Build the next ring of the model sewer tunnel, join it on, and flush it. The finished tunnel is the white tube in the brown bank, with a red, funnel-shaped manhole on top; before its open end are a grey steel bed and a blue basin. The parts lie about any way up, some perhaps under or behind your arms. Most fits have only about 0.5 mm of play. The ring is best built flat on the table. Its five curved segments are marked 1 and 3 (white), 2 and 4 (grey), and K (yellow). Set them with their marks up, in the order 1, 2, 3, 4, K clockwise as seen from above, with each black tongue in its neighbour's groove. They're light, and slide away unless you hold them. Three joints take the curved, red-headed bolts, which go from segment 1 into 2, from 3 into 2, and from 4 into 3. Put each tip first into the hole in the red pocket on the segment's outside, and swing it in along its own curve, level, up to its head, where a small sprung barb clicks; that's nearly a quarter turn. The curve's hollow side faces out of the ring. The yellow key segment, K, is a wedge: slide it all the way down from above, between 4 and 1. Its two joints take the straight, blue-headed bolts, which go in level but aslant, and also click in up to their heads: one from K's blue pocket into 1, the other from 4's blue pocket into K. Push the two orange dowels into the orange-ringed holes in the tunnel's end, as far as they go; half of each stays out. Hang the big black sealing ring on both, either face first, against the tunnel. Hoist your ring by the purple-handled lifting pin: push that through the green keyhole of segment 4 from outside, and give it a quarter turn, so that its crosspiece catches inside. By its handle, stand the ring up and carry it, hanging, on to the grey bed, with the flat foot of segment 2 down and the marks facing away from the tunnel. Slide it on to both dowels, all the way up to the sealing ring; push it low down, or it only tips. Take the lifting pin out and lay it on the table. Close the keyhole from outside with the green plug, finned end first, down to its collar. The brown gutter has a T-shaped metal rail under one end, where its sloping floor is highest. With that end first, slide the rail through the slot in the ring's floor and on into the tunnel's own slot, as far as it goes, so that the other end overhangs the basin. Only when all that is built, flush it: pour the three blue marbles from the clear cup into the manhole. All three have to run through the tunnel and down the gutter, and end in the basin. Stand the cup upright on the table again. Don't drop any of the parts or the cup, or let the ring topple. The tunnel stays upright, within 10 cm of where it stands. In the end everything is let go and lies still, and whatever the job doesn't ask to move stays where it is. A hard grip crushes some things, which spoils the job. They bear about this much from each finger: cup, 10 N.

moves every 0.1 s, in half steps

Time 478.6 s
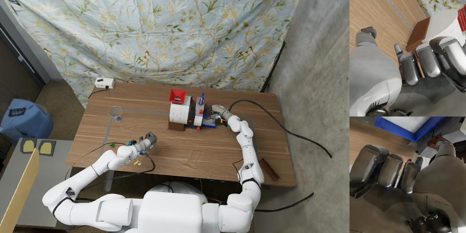C557 R558815454450586506495505400038e593755328 L455805407472537589596511526044e379740295

R494538498497496486500 L425520480504490504500
R496524498497498490500 L449520483500494504500e496502458
R494518500 L449522481500492502494e501516452
R494520500500500496500 L439518481502488498494
R492528498 L423520480502488502500
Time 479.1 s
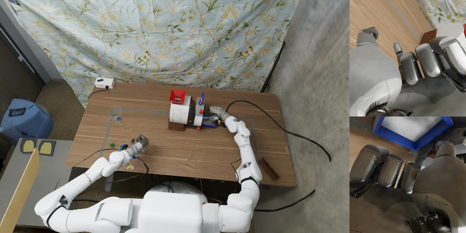C557 R557821454455589505496504400038e591754330 L441808404465533588594511534037e376736285

R494518498 L449520483500494502500e502512456
R496518498 L449518483500494502500e507526448
R494518500 L439516483502488500500
R492524500 L423516482504486502500
R494516498 L449516485502492500500
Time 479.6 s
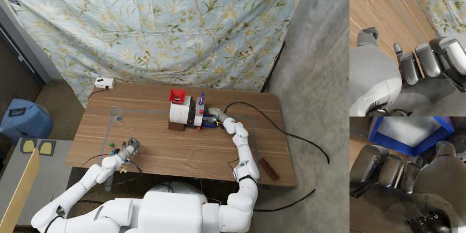C557 R555825454455589505496504400038e588754332 L427811400458530586591512540037e377737275

R498508498 L449518483502492500500
L437514484504490502500e508510458
L427518482502488502500e508508456
L449516485500492500500
L457510490502494500493
